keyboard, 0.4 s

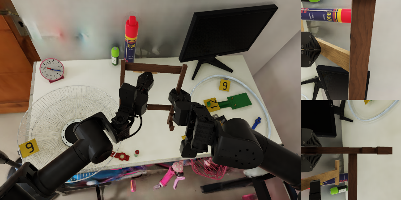R 191 638 378, -2 57 82, -100 0 -2, 14. L 88 659 460, 33 18 93, 94 -12 -31, 0. Camera 893, 13 87 47, 99 -14 0

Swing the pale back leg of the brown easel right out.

R> a1 f1 s2 x14 L> a6 f5 s48
